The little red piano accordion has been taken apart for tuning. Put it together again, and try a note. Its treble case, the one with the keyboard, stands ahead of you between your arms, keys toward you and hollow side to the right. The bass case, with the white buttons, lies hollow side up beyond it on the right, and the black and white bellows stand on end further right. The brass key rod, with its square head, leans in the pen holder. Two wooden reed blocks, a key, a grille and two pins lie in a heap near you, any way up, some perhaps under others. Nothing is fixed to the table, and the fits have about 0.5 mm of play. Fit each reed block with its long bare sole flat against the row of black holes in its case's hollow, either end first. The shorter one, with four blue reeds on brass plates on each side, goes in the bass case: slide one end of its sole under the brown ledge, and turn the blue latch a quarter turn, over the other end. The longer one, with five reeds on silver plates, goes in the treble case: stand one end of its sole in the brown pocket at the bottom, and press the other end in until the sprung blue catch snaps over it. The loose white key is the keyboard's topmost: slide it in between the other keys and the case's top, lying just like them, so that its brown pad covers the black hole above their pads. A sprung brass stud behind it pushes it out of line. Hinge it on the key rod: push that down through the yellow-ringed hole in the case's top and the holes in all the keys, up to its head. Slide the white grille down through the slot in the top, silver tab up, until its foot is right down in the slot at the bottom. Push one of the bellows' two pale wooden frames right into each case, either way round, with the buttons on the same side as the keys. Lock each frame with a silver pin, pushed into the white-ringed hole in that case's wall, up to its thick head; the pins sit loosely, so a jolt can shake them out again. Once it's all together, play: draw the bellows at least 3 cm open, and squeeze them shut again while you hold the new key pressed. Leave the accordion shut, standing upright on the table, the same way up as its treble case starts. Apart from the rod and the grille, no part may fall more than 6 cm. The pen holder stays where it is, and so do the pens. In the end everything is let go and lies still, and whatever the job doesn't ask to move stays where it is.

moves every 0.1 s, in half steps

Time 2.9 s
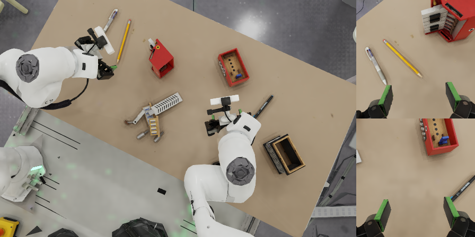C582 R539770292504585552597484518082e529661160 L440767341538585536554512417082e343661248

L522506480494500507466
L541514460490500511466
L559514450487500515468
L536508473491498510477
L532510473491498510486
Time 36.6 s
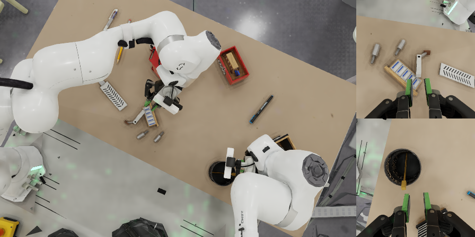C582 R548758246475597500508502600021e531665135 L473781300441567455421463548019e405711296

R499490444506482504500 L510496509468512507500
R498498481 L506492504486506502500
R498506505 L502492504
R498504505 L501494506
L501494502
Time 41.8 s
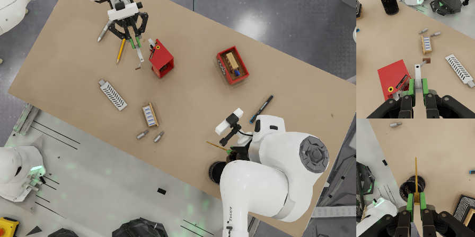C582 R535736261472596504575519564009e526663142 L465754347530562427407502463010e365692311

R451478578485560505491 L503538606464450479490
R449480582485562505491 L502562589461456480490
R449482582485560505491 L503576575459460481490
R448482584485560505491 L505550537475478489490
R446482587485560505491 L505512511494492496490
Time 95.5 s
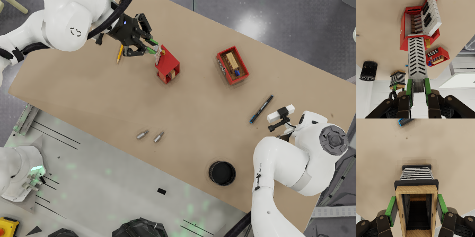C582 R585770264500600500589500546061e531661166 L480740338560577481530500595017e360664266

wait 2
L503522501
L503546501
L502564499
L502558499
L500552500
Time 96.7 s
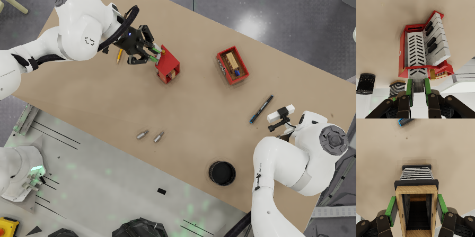C582 R585770264500600500589500546061e531661166 L480760338561577481531500595017e365666270

L500526500
L500510500
L500510500
L500514500
L500518500
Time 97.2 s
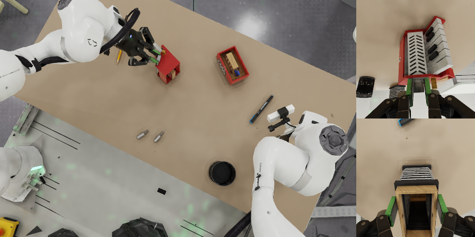C582 R585770264500600500589500546061e531661166 L480764338561577481531500595017e366667271

L500516500
L502514499
L502512499
L500508500
L499508498
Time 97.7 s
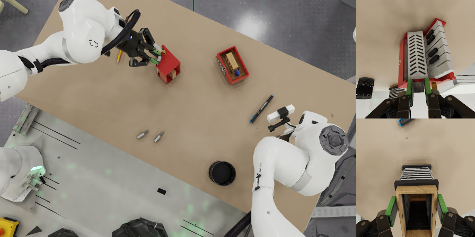C582 R585770264500600500589500546061e531661166 L481765338561577481531500595017e367667271

L499508498
L499508498
L499508498
L499508498
L499508498
L499508498
L500502500
L500496500
L502490499
L502486499499500498490
L499488498498500495490
L497496499497500493490
L497500499497500493490
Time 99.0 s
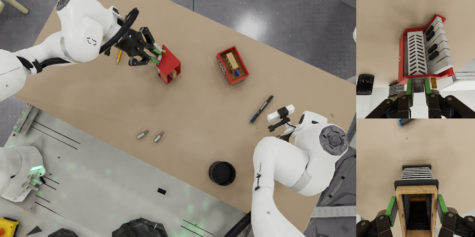C582 R585770264500600500589500546061e531661166 L481763338563575480530500595017e366667271

L497500499498500495490
hold
hold
hold
hold
L497500499499500498490
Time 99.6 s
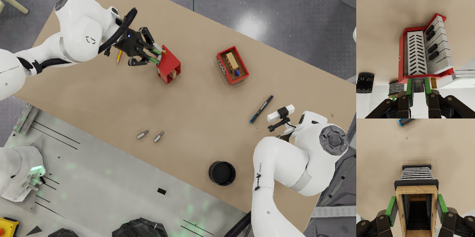C582 R585770264500600500589500546061e531661166 L481764338565573479530500595017e366667271

L497502499
L497508499
L500512500
L500516500
L500516500
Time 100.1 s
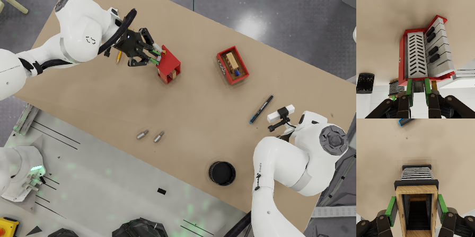C582 R585770264500600500589500546061e531661166 L481765338566573479530500595017e366667272

L500510500
L500506500
L500506500
L500506500
L500506500
L500506500
L500506500
L500506500
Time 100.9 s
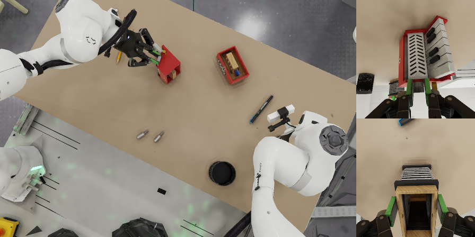C582 R585770264500600500589500546061e531661166 L481766337566572479530500595017e367667272

R495472509 L500504500500500500514
R491444515 L500500500500500500506
R492430521 L500500500500500500506
R482448539 L501496502
R475470557500502500490 L501496502
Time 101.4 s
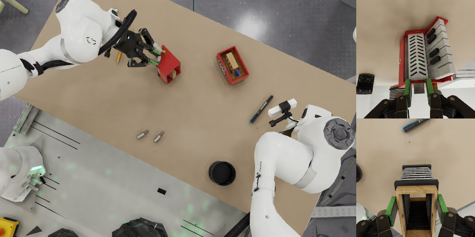C582 R583760268500600499589500546061e530661165 L481766337566572479530500595023e367667272

R467472574 L501496502
R481474550
R484476544
R478478554
R466474576502502499490 L498498501
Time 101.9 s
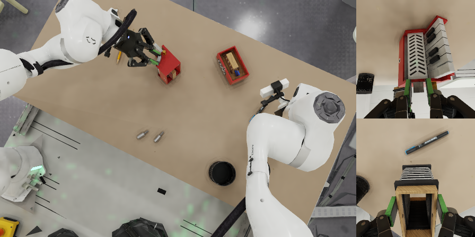C582 R577756280500600499589500546061e532661172 L481766338566572479530500595023e367667272

R479480551
R483482547 L483482505
R478480554 L467468510
R464476577 L453458512
R479484551 L469476505
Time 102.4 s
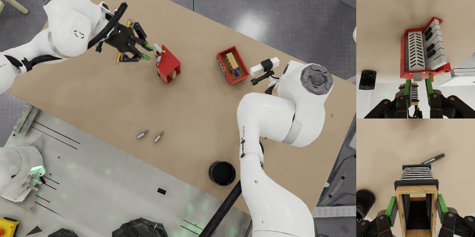C582 R569752295500600499589500545061e536663182 L474759340566572479530500595023e362665269

R483484547 L491496500
R476482554500502500490 L504506498
R463478575 L502504504
R478486554 L501500502
R484486548
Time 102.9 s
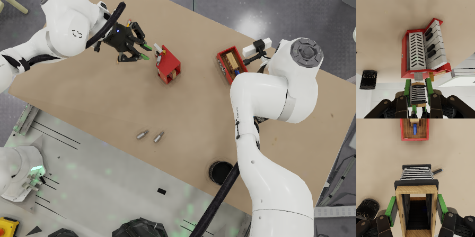C582 R564749307500600499590501544061e539667192 L474759340566572479530500595023e362665269

R476484554
R463482575503502501490
R477488552
R482488547
R474486555
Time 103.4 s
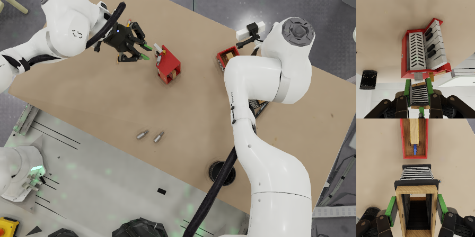C582 R559748318499600499590501544061e541671200 L474759340566572479530500595023e362665269

R461488576
R477492552
R482492547
R475488553
R465494565500502500490
